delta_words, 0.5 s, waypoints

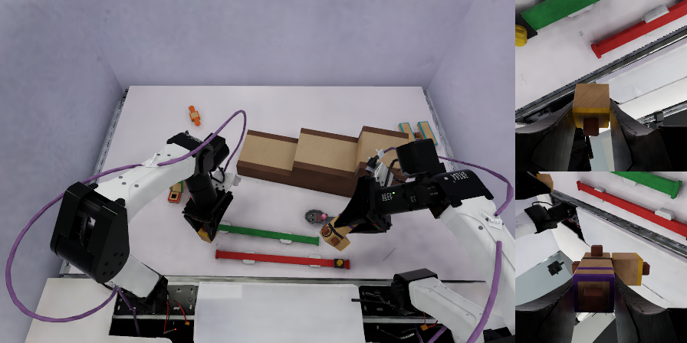R 177 645 243, -74 67 11, 65 74 -14, 31. L -140 738 258, 16 95 -29, 87 -27 -42, 31. Camera 836, -2 86 51, 100 2 0

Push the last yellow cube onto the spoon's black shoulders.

R left 95 down 6 away 6 tipnear 22 ccw 8 tipleft 11 close 31 L right 50 up 58 near 12 tipnear 15 ccw 24 tipright 2 close 31
